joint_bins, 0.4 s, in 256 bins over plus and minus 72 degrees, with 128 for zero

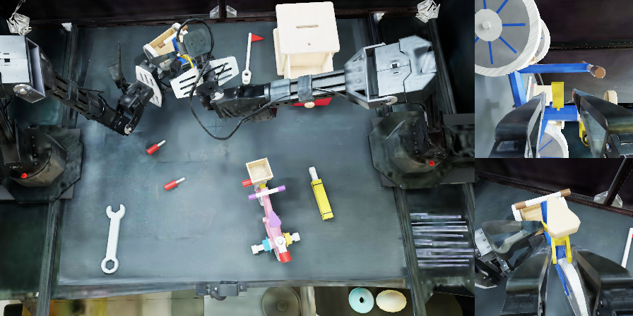R joints -5 28 -4 -68 56 102, 203 66 142, 80 32 -51, 37 -93 -1, 21. L joints 14 21 55 -46 -77 -79, 238 117 99, 84 -53 -7, 6 -4 100, 30. Camera -290 -27 914, 30 0 -95, -3 -100 -1

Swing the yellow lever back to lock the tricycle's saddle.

128 128 128 128 128 128 0 131 129 125 131 130 129 130
